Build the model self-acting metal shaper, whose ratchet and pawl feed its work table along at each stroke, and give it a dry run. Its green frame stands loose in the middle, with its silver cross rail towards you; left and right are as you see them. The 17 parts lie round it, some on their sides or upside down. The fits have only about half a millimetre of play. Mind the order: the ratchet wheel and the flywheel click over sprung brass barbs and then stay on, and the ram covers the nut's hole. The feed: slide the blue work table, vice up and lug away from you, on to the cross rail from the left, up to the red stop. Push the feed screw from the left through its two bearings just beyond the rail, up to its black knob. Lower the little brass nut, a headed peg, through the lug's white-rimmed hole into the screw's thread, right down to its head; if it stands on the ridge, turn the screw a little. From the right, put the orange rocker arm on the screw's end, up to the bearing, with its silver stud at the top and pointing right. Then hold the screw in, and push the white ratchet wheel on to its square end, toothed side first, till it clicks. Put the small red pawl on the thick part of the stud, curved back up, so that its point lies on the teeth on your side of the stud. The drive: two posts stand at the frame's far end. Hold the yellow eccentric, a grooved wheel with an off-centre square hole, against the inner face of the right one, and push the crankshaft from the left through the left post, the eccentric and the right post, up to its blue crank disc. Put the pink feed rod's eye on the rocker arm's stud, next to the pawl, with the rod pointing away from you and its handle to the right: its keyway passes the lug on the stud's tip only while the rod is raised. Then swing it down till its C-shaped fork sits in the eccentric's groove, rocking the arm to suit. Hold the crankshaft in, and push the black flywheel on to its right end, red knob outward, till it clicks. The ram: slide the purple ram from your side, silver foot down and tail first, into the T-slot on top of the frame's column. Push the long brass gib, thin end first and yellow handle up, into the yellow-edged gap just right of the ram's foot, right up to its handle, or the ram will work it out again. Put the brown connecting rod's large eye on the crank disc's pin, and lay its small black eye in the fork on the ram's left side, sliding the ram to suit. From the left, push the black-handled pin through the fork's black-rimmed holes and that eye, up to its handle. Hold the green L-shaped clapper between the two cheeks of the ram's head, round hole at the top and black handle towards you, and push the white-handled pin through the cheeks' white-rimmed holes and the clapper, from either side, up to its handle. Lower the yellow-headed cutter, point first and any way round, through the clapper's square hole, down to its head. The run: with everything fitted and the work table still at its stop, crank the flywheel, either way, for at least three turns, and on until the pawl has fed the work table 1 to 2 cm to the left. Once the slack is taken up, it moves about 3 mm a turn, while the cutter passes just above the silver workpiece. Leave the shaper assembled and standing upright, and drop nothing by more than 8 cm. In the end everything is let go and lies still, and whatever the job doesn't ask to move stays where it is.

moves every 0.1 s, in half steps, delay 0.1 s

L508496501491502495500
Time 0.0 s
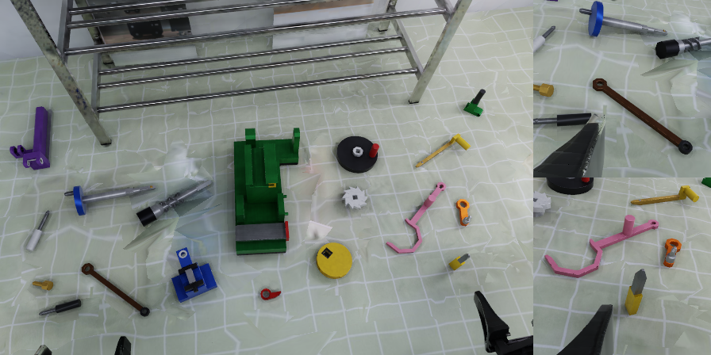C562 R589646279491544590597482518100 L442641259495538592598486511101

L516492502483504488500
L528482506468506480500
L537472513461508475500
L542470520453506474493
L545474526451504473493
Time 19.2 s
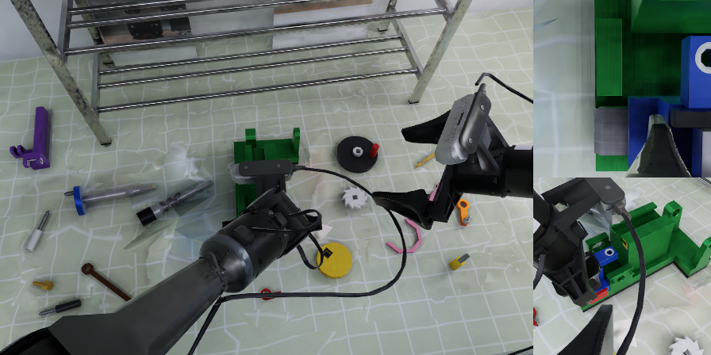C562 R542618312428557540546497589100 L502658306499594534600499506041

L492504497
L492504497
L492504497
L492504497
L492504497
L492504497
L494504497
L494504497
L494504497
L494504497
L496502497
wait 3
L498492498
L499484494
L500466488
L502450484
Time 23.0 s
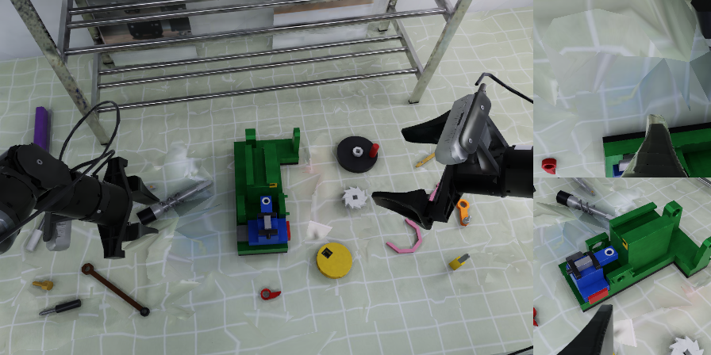C562 R542618312428557540546497589100 L455650306540589521485483598044

L440520524489432458500
L448536527491438461500
L475550525495460473500
L495554524498478486500
L504536515501492496500
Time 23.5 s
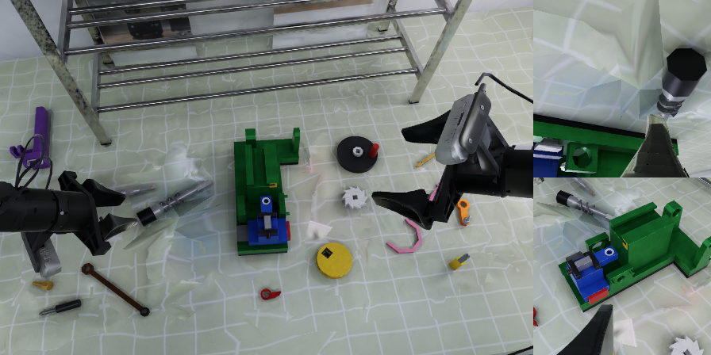C562 R542618312428557540546497589100 L445655310550580535444499583044

L505518509
L505506505
L506502503
L506502503
L504502503
L504502503
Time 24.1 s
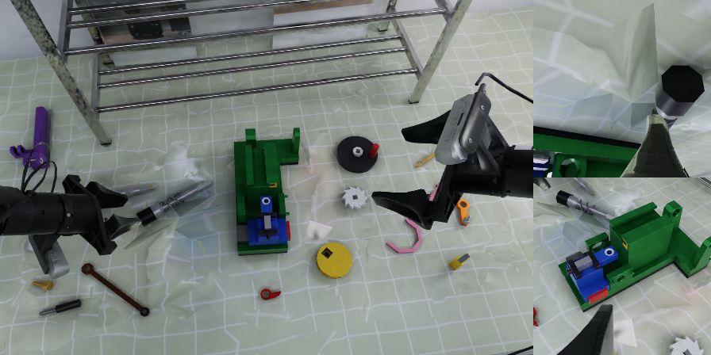C562 R542618312428557540546497589100 L445659312549579536442499582044

hold
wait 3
L506516503
L511528506
L515532508
L513530508498500498500
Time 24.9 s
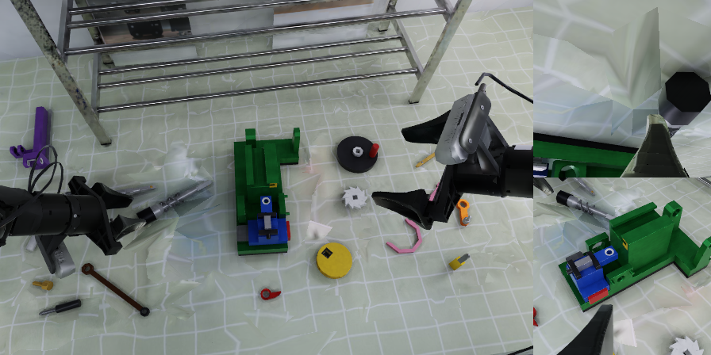C562 R542618312428557540546497589100 L446661312549579536442499582044

L509518505
L506514503
L505512505
L505514505
L507516505
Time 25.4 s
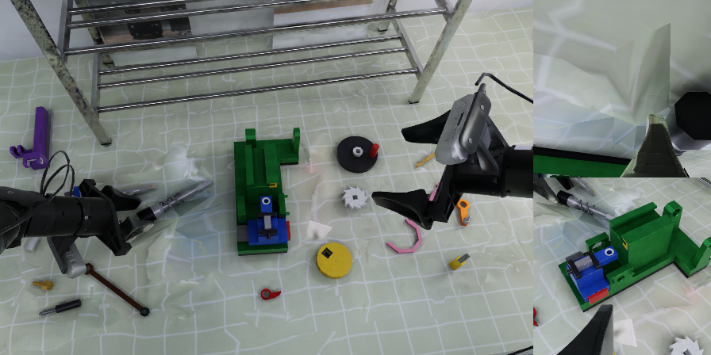C562 R542618312428557540546497589100 L448666314550579535442500582044

L506512503
L504510503
L504510501
L502506500
L502504500
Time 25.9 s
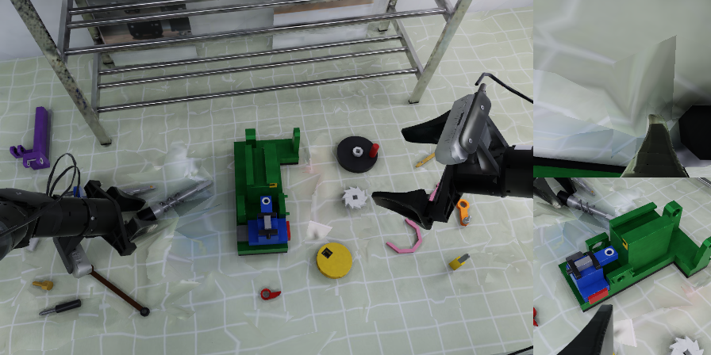C562 R542618312428557540546497589100 L449668314550579535442500582044

hold
hold
hold
L500500500500502500460
L500500500500502500460
L500500500502500500471
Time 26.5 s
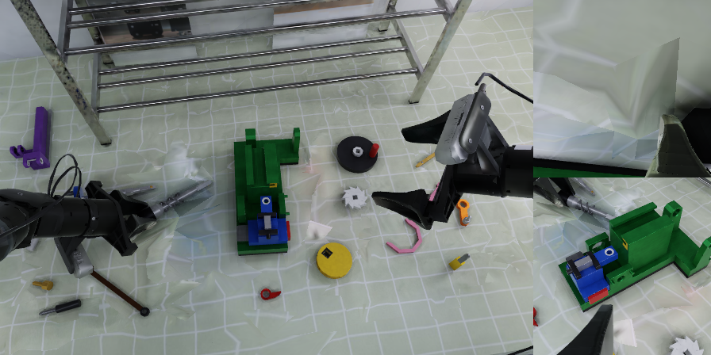C562 R542618312428557540546497589100 L450668314550579535442500582028

L500500500502500500475
L500500500500500500475
L498500500500500500475
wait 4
L500474500
L502450500
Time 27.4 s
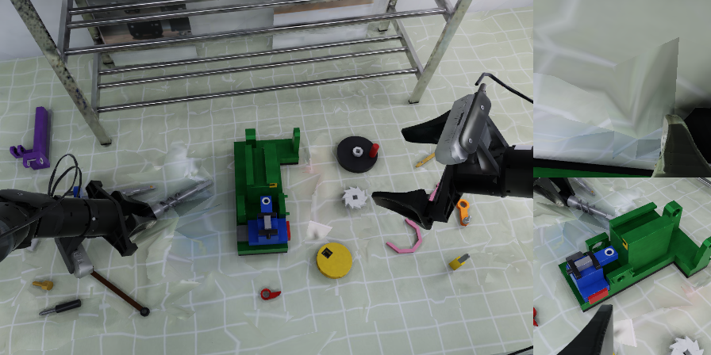C562 R542618312428557540546497589100 L450668314550579536443500582026

L503436496512522504490
L503426496527542508490
L504446497541560509490
L501468494549566510490
L506482499553566511490
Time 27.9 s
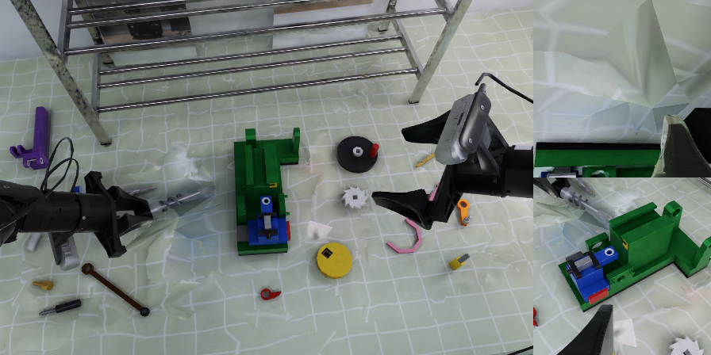C562 R542618312428557540546497589100 L450662312555577533462488592026

L514488502553560509490
L534496502538540505490
L548500502522522501490
L538498503508508497490
L524494505504504497490
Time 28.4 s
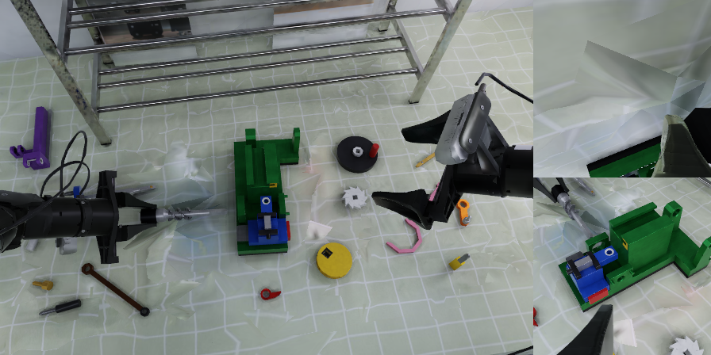C562 R542618312428557540546497589100 L454662312561572534493463592026

L509490505
L505488505
L503488504
L503488504
L503488504
L504490503
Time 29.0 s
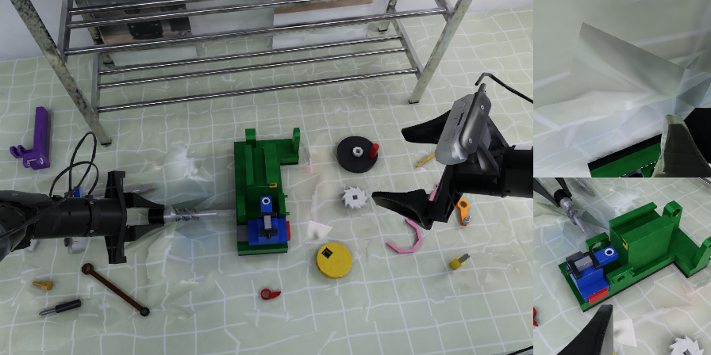C562 R542618312428557540546497589100 L456663312562571533494462592026

L502492502
L502492502
L502492502
L502494502
L500496502
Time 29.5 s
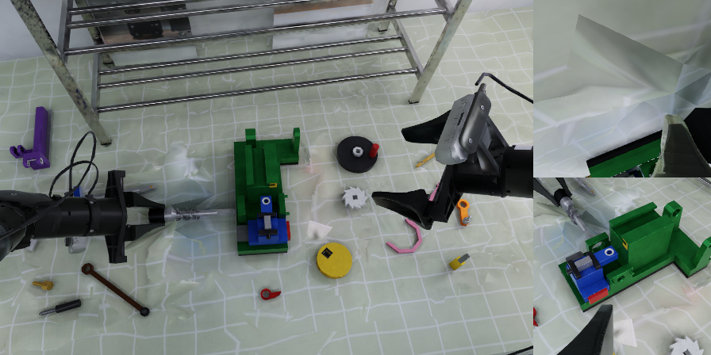C562 R542618312428557540546497589100 L456662312563570533494462592026

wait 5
L500498498500500498490
L501496496501498496490
L504496497
L506500497
L511504495
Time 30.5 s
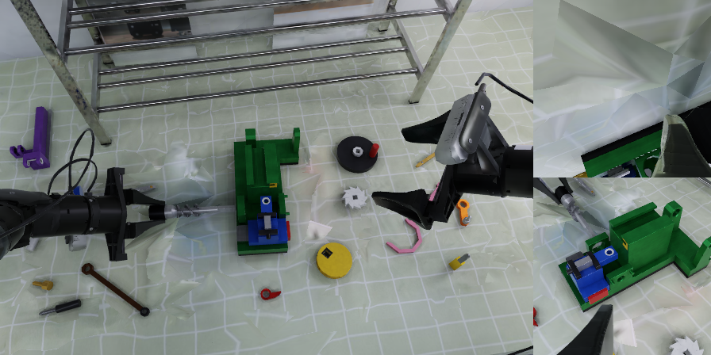C562 R542618312428557540546497589100 L457661313563569535493460592026

L515506494
L517508494
L519508494
L515510494
L515508496
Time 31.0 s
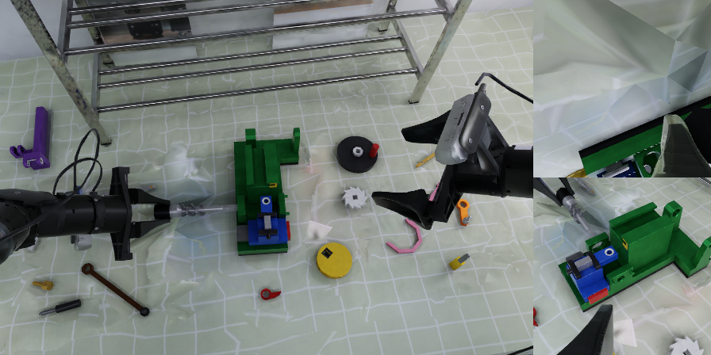C562 R542618312428557540546497589100 L459660313564568535493460591026

L515508496
L515508496
L517510496
L517510496
L515510496
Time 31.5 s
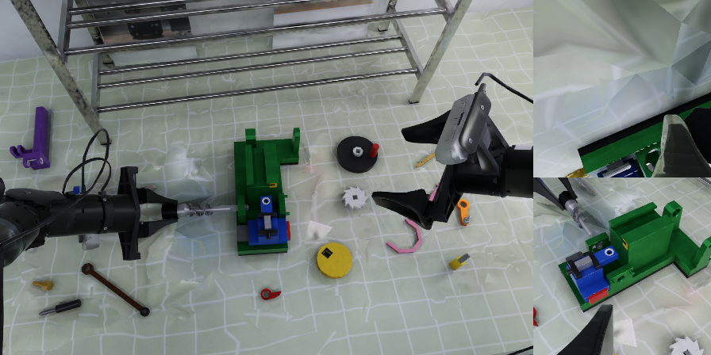C562 R542618312428557540546497589100 L462660313564568535494460591026

L515508496
L517510496
L515510496
L517510496
L515508496
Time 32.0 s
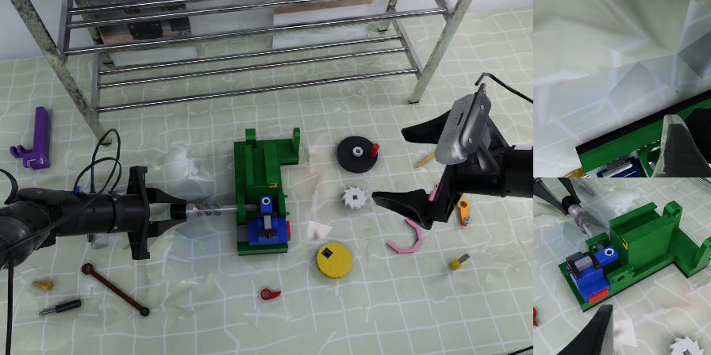C562 R542618312428557540546497589100 L466660313564568535494459591026

L515508496
L515510496
L515510496
L513510496
L513508496
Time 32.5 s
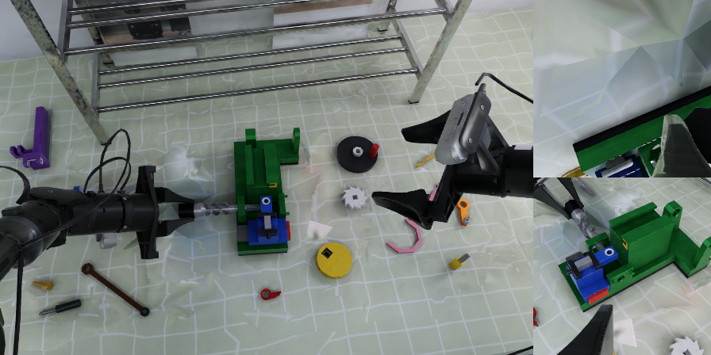C562 R542618312428557540546497589100 L469660314564568535494459591026

L513508496
L511510495
L509510495
L507510495
L504508497
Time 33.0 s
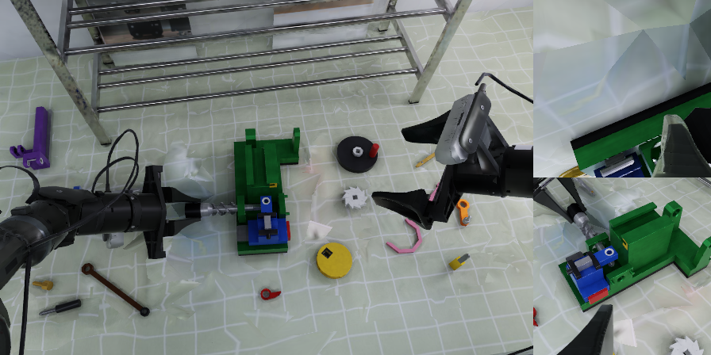C562 R542618312428557540546497589100 L472660314564568535494459591026

L504508497
L504508497
L504508497
L504510497
L507510495
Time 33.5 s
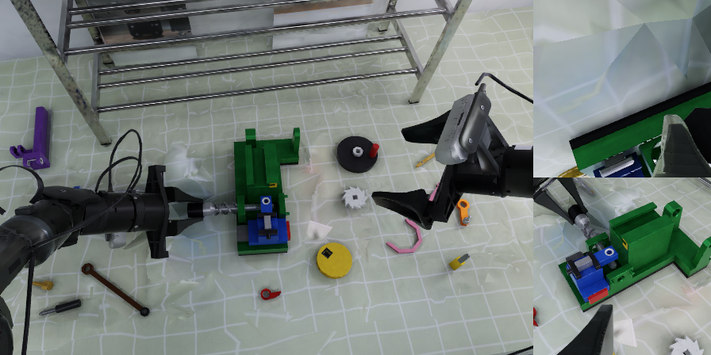C562 R542618312428557540546497589100 L473660314564569535494460591026

L509510493
L511508493
L513506494
L515506494
L517506494
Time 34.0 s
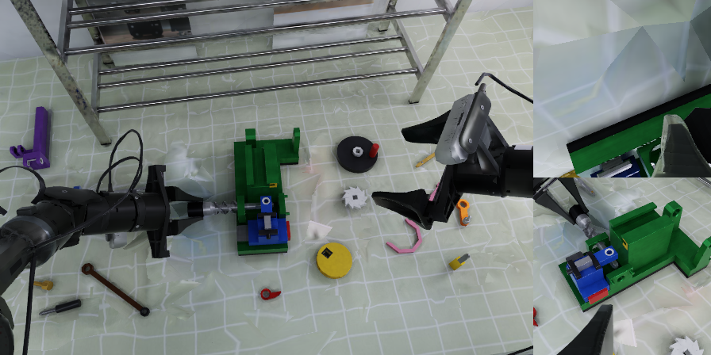C562 R542618312428557540546497589100 L473660314563569536493459591026

L517506492
L519506490
L521506491
L524508489
L525506491
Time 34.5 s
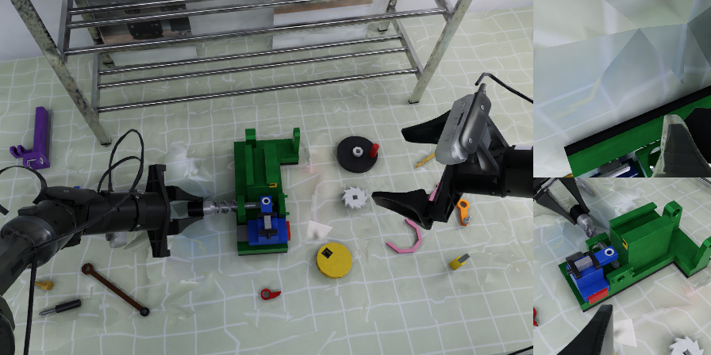C562 R542618312428557540546497589100 L472661315562570537492459591026

L500500500500500500490
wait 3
L501504494496500497490
L502506488494502497490
L500506488492502497490
L504508488494502497490
L508508489
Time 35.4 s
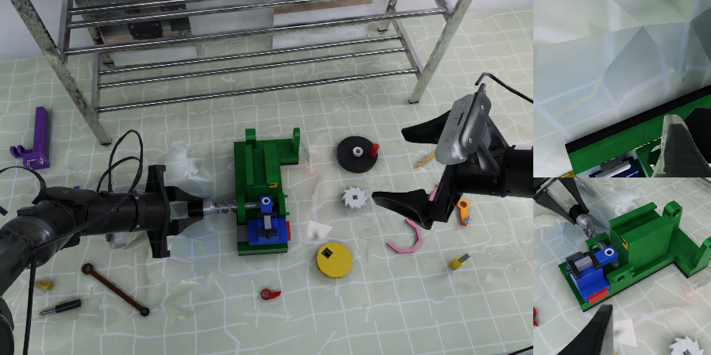C562 R542618312428557540546497589100 L473660314562569536492460591026

L507508491
L509508493
L511508491
L513508492
L515508492
L517506494
L519506492
L521508493
L523508491
L526508489
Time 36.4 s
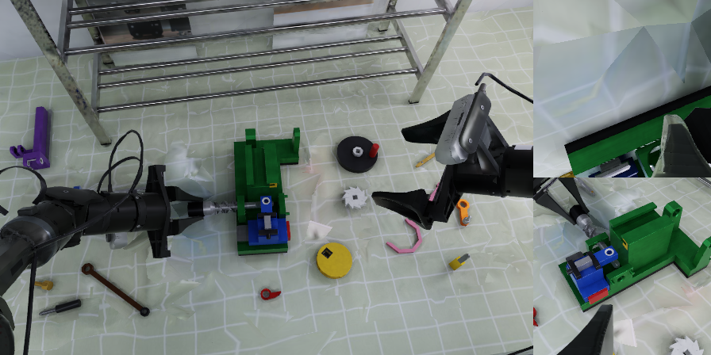C562 R542618312428557540546497589100 L473661314562569536492460591026

L527508491
L529506492
L500500500500500500490
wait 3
L500502498
L496502497
L495504495
L495504493498502498490
L495506489
L498506488496504497490
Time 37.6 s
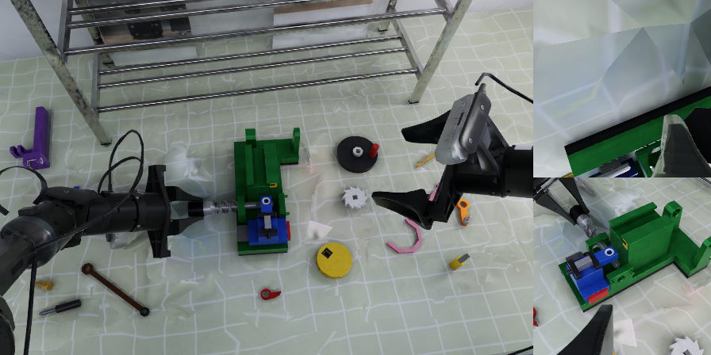C562 R542618312428557540546497589100 L473661314562569536492460591026

L500508488
L503508490
L501510492
L499510492
L499510492
L499508492
L499510492
L499510492
L499508492
L499508494
L499508494
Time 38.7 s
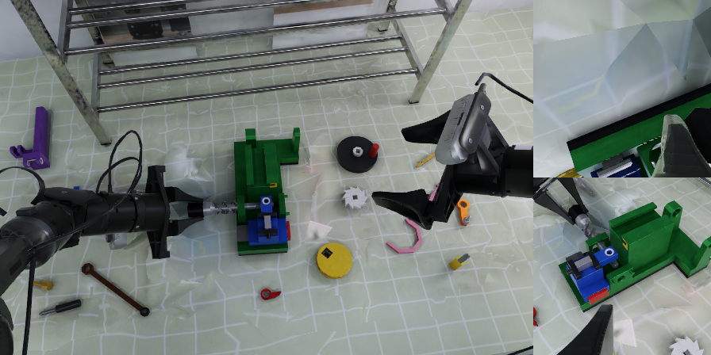C562 R542618312428557540546497589100 L473660314563569536492460591026

L499506496
L499504496
hold
hold
hold
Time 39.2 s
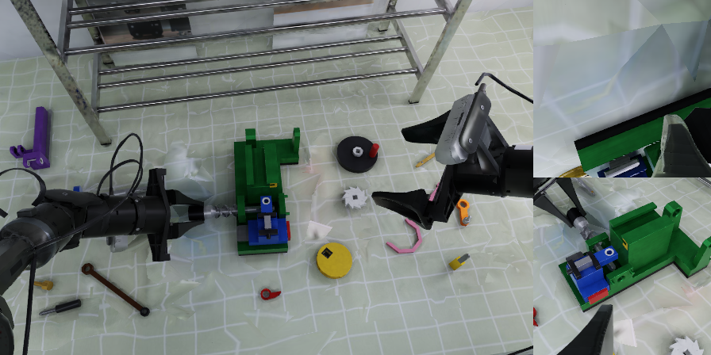C562 R542618312428557540546497589100 L473661313563569534492461592026

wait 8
L499500504
L499498504
L499498504
L501498504
L503498506
L505498507
L505500505
L508502503
L508500503
L510498503
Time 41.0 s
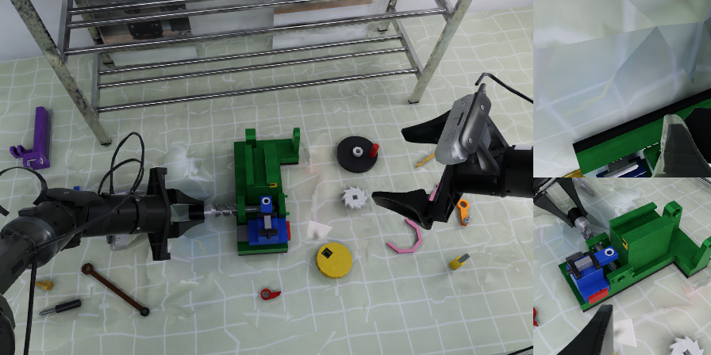C562 R542618312428557540546497589100 L473661313563570535493461592026

L510498503
L510500503
L508498503
L510498503
L510498503
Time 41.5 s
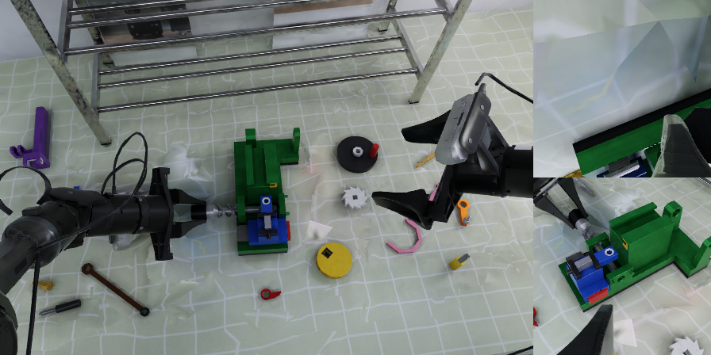C562 R542618312428557540546497589100 L474661313563570534493461592026

L512498502
L512498502
L514498502
L516498502
L516498502
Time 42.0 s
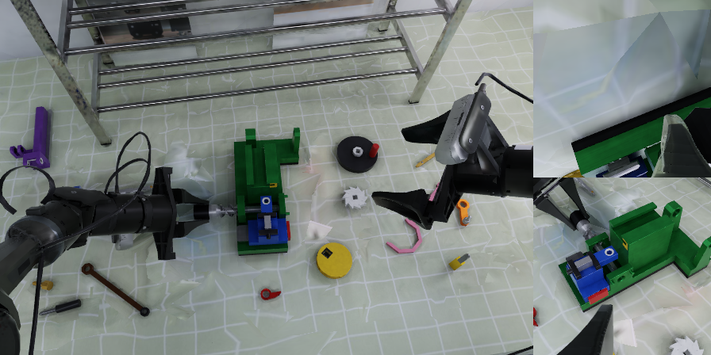C562 R542618312428557540546497589100 L475661314563570534493461592026

L518498504
L518498504
L518498502
L522496503
L520496503
L520498503
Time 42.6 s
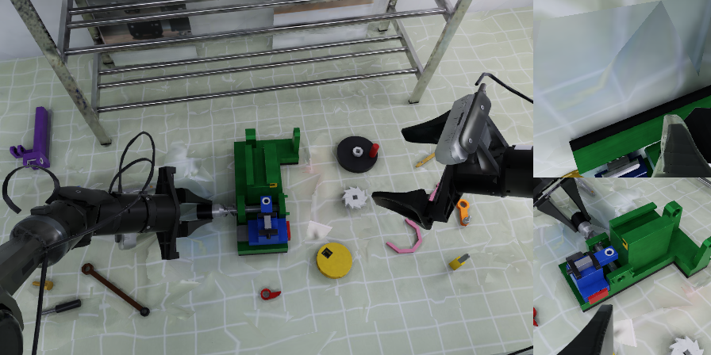C562 R542618312428557540546497589100 L477661314563570534493461592026

L512498504
L508498503
L506498503
L506498503
L504498503
L502498502
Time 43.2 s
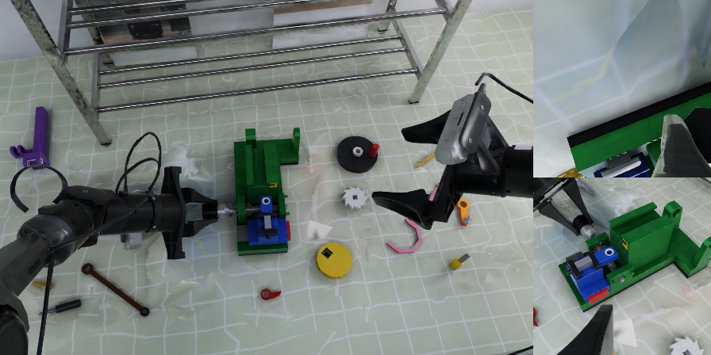C562 R542618312428557540546497589100 L479661314563570534493461592026

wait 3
L500500502502500500509
hold
L502500502
L506500501
L510500501
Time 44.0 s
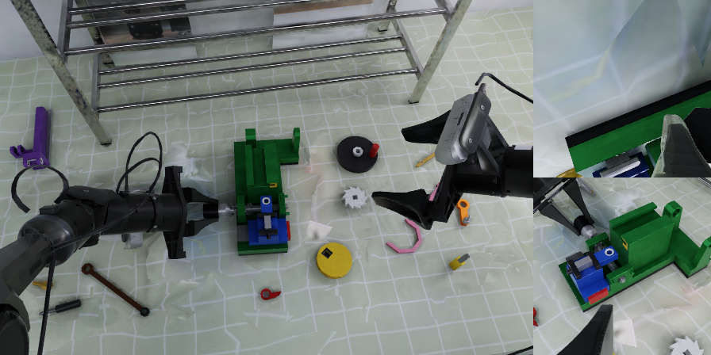C562 R542618312428557540546497589100 L479661314563569535493461592026

L514500502
L512500500
L512500500
L508498501
L506498501
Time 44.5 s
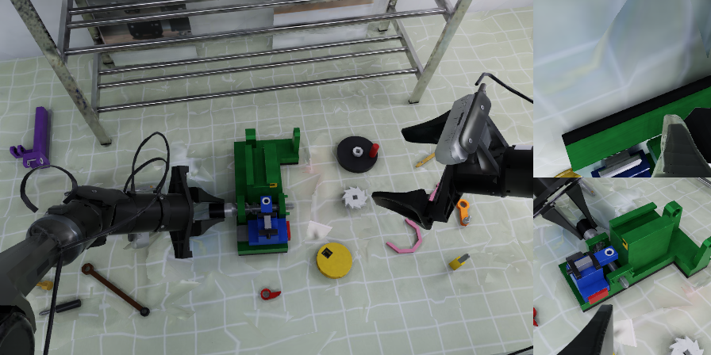C562 R542618312428557540546497589100 L482661314563569535493460591026

L506500501
L506500499
L506502499
L506502499
L504500499
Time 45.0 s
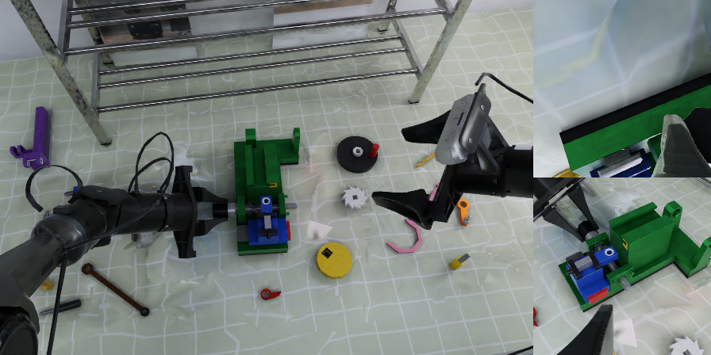C562 R542618312428557540546497589100 L483661314563569535493460591026

L504500501
L506500501
L506498501
L506500501
L506502499
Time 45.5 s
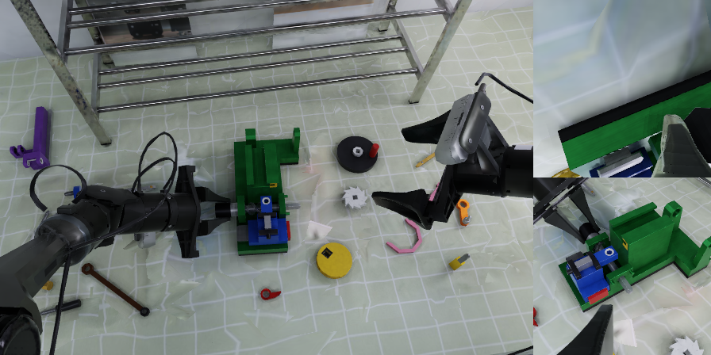C562 R542618312428557540546497589100 L484661314563569535494460591026

L506502501
L508502501
L512500502
L514500502
L500500500
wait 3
L498498500
L494498497
L498500500
L502502500
L502500498
L504500497
L507500495
L509498495
L510498497
L512498500
L514500502
L516502502
L518502498
L519502494
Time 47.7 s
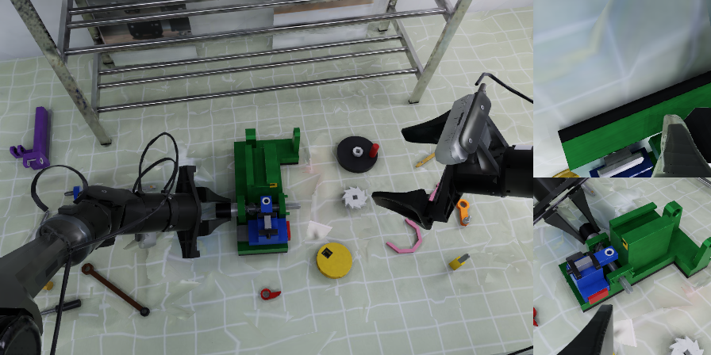C562 R542618312428557540546497589100 L484661314562570535493460591026

L519498494
L521496495
L523496497
L524496501
L524496499
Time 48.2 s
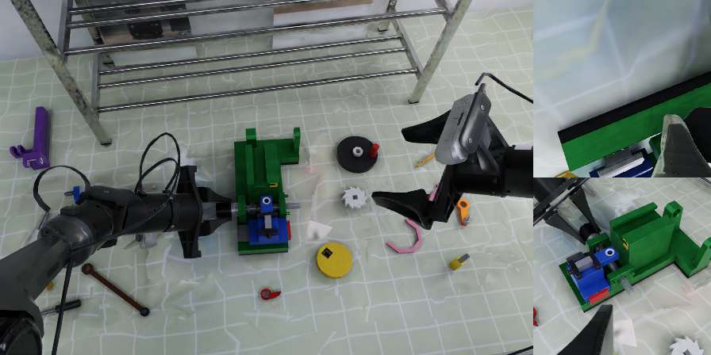C562 R542618312428557540546497589100 L484661314562570536493460591026

L525498495
L523498497
L523496497
L521496495
L521496497
L521498497
L521498495
L521496495
L521496495
L515498496
L508496497498502498500
L504496499498500500500
L498496500
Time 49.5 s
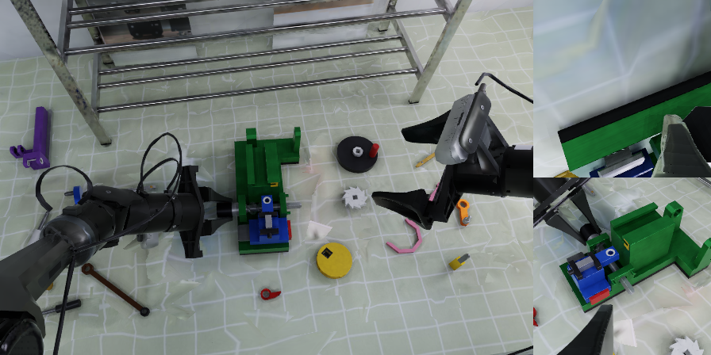C562 R542618312428557540546497589100 L485661315561570536493460591026

L494496501498500502500
L494496501
L498498502
L502500502
L502500498
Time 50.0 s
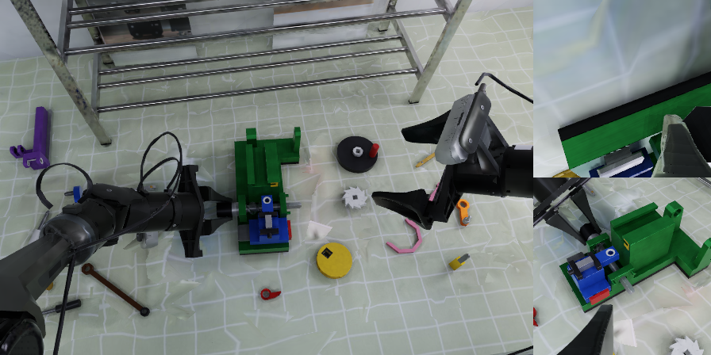C562 R542618312428557540546497589100 L485661315561571535493461592026

L504500497
L506498497
L507496495
L508496499
L510498501
L512500504
L514502504
L516500500
L519500496
L519498496
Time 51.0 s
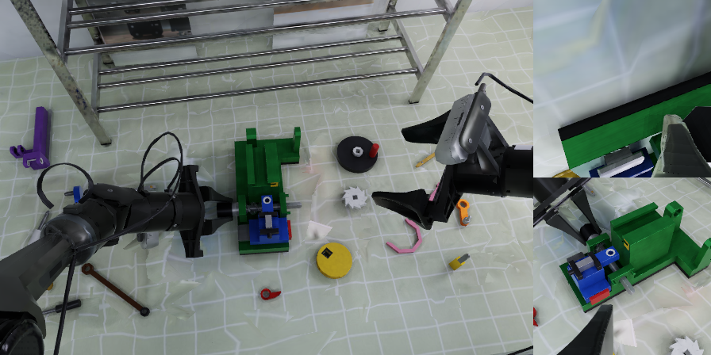C562 R542618312428557540546497589100 L485661315561571535492461592026

L519494496
L518494498
L520494503
L522494501
L523496497
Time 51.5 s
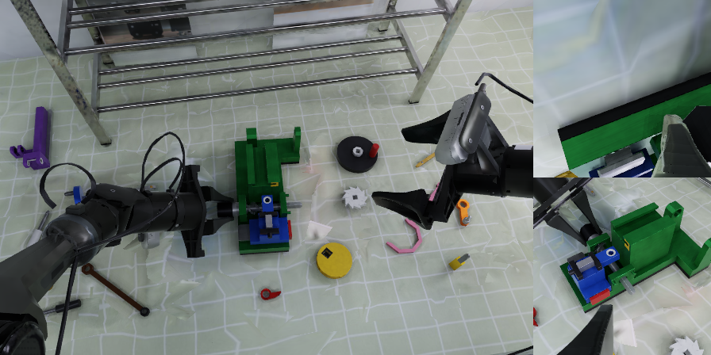C562 R542618312428557540546497589100 L485661315560572536492461592026

L523496497
L521496497
L521496497
L510498497
L504498499
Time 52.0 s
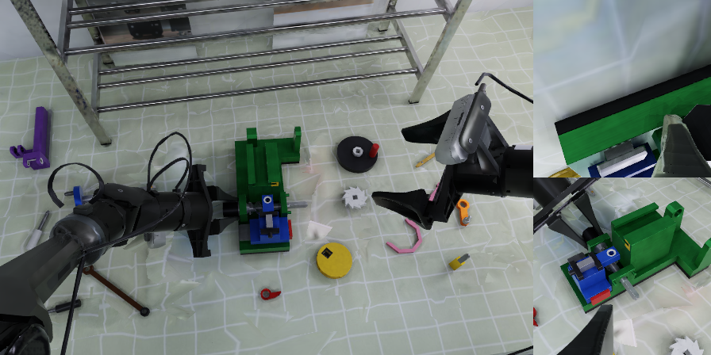C562 R542618312428557540546497589100 L488661315560571536492461592026

L504498499
L502498498
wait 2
L502498498500502498514
L502500498500502498508
hold
L496506497
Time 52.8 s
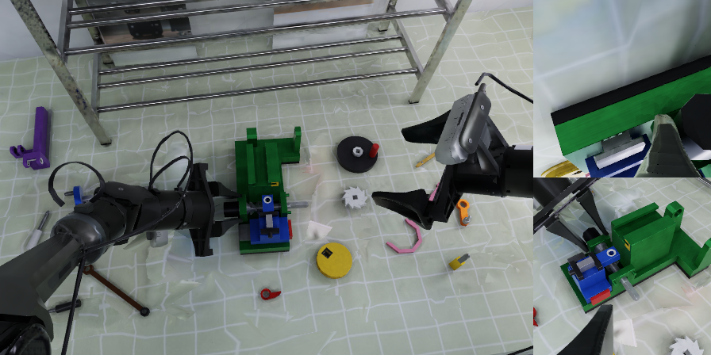C562 R542618312428557540546497589100 L489660315562570535492461592035

L494506499
L494506499
L494506497
L496506497
L496506497
L496504497
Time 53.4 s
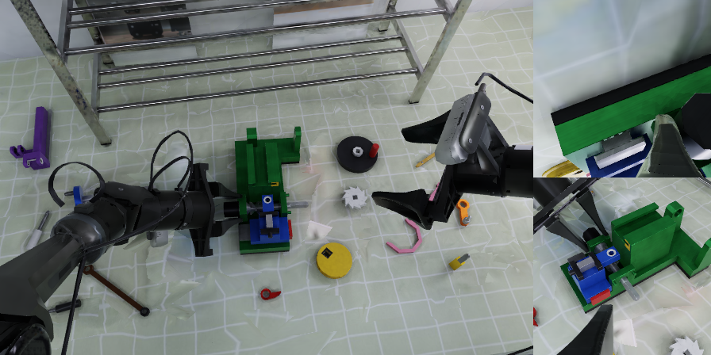C562 R542618312428557540546497589100 L489660315562570535493460592035

L498504500
hold
hold
hold
hold
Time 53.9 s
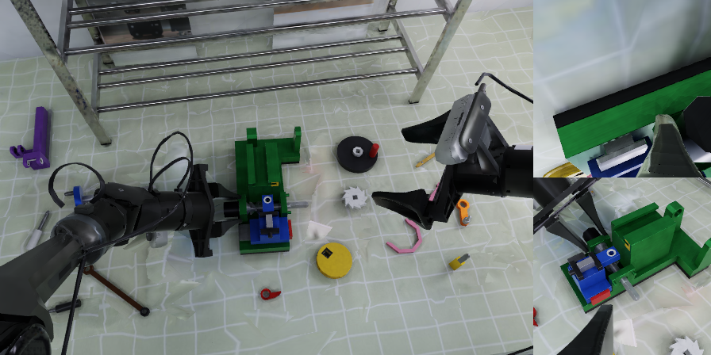C562 R542618312428557540546497589100 L489660314562571535493461592035

L494494497
L489488494
L479476487
L470464482
L467460476500504502500
L467462472502506502500
L474478470507516509500
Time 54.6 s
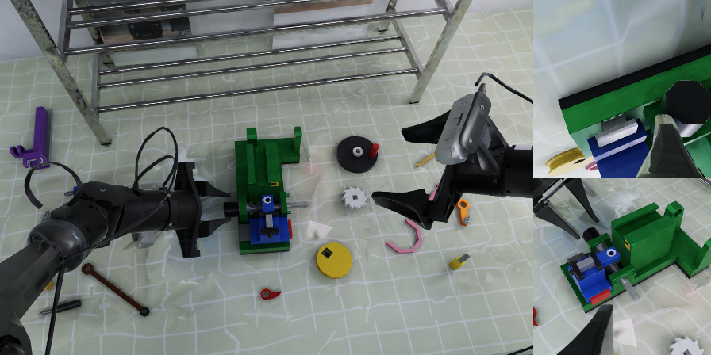C562 R542618312428557540546497589100 L484655313561571536492460591035

L481492473510524515500
L483502474515536522500
L481504473519542527500
L478506471524550531500
L474506470526554534500
